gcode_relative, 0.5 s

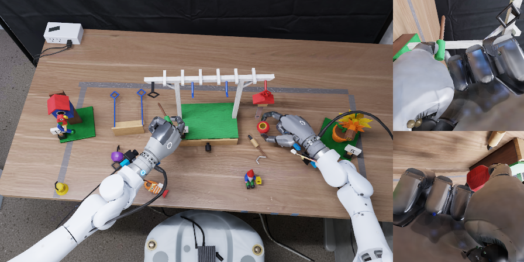R 564 -181 63, 15 71 -69, -99 7 -15, 40, tips -49 -141 236, -47 -191 237, -20 -146 137, 1 -146 132, 19 -154 122. L 523 140 161, 88 21 -43, 43 -75 50, 12, tips -30 159 229, -31 180 231, -8 146 136, 12 148 130, 31 153 121. Camera 26 25 1133, 43 2 -90, 5 -100 0

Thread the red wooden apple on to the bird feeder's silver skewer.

T1 G91 G1 X6.2 Y13.8 Z-1.1 A7.1 B3.5 C-2.5 S0.0
T2 G91 G1 X0.0 Y0.0 Z0.0 A0.0 B0.0 C0.0 S0.0
